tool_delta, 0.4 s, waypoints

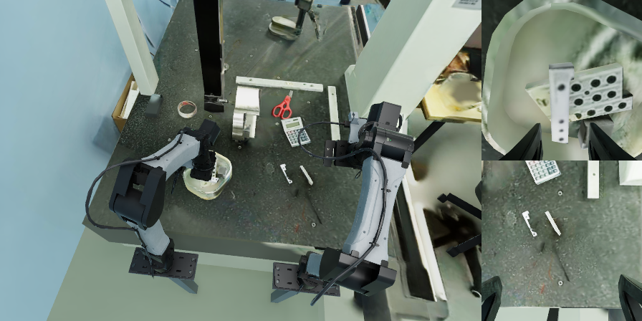R 302 627 397, 2 89 46, 100 2 -9, 98. L -102 855 463, 6 99 9, 18 -10 98, 39. Camera 932, 2 85 52, 100 -2 0

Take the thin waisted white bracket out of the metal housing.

R500500500 L503495528511505502499
